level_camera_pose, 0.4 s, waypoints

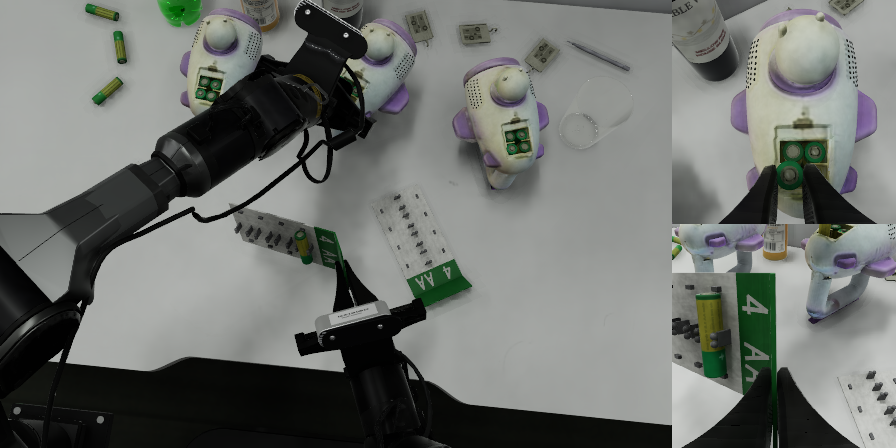R 10 737 135, -26 32 91, 96 -1 28, 1. L -1 702 352, 30 80 52, 84 4 -54, 12. Camera 863, 0 97 25, 100 0 0
R502684284474532591596499528001 L500676338530580552584504446012

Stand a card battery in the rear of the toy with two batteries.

R502684284474532591596499528000 L499679338529581550585503447006
